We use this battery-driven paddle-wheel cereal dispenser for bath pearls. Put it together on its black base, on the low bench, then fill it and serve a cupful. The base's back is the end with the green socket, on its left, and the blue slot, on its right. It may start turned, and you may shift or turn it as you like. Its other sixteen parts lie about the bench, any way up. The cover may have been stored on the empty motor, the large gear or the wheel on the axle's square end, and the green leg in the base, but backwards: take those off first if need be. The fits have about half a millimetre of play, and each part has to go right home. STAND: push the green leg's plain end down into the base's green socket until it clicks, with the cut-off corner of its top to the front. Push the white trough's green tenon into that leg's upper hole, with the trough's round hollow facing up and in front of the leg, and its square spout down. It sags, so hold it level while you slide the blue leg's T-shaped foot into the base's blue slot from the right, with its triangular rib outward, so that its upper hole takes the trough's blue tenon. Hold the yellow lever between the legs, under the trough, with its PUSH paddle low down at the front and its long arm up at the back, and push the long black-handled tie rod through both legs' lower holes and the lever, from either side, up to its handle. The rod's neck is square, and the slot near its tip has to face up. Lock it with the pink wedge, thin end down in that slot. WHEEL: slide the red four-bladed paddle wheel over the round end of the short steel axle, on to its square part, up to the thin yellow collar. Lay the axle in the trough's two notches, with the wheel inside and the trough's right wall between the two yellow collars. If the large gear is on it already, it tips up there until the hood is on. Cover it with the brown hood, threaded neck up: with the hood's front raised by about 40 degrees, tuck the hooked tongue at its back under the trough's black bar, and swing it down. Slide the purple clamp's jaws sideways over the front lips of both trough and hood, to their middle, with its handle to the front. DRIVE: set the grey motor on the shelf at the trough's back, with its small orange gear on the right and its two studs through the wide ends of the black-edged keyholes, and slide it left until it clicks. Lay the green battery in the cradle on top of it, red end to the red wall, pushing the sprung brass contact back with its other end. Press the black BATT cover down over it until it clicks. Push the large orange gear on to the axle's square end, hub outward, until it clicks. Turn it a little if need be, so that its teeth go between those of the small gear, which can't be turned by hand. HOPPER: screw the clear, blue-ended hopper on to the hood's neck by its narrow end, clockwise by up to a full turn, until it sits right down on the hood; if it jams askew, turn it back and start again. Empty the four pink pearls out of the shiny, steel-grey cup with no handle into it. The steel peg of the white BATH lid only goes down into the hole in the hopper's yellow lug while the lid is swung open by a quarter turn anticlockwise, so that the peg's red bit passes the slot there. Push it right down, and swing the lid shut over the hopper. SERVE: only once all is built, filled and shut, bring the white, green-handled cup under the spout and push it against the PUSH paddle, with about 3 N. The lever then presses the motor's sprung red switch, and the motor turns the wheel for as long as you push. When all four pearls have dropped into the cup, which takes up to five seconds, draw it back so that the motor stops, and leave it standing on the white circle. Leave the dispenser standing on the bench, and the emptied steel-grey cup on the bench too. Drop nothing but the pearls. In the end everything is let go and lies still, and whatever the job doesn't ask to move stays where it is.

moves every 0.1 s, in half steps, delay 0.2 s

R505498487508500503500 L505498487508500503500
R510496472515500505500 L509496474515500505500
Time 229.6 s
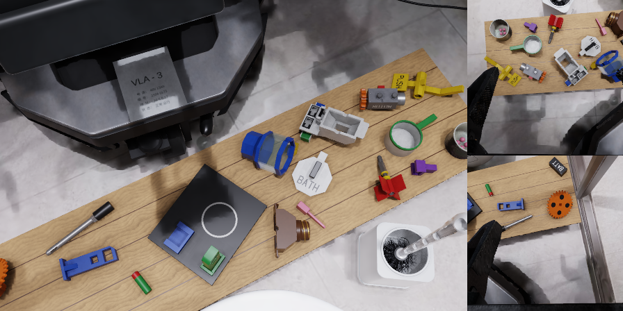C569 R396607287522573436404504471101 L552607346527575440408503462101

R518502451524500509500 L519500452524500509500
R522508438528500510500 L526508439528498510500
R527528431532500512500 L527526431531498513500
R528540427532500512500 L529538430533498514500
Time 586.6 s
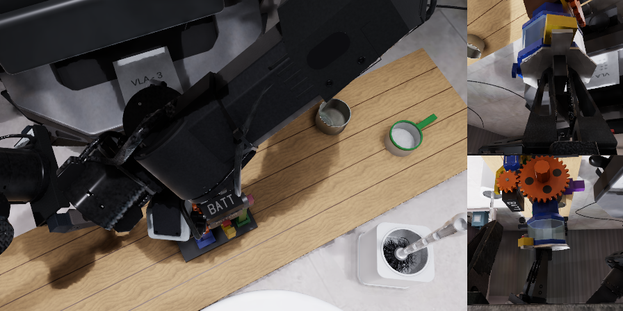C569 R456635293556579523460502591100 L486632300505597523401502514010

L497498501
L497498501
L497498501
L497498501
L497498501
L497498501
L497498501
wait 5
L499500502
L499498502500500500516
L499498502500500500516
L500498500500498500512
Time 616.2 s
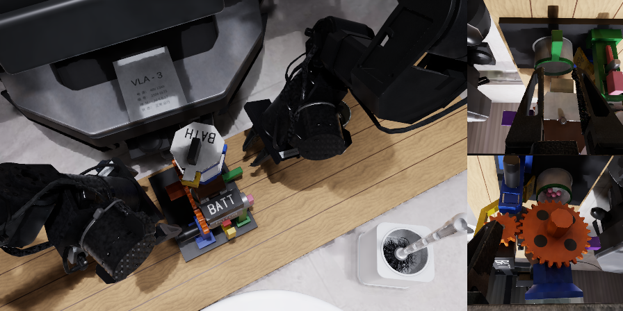C569 R471658291532591524437502578100 L505671313456587477546500411024

hold
hold
hold
hold
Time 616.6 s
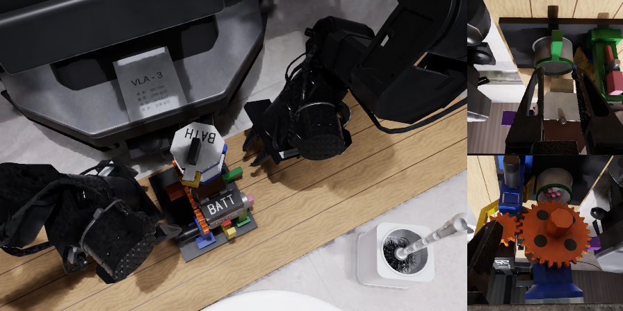C569 R471658291532591524437502578100 L505671313456587477546500411024

hold
hold
hold
hold
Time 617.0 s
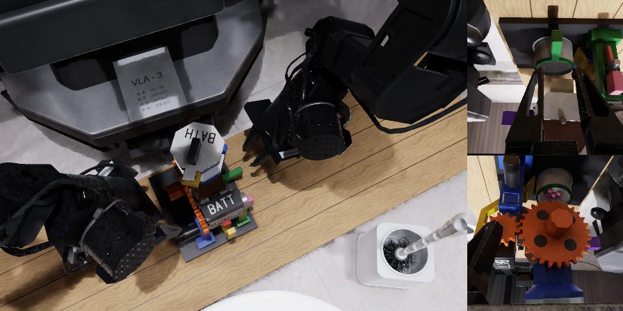C569 R471658291532591524437502578100 L505671313456587477546500411024

done
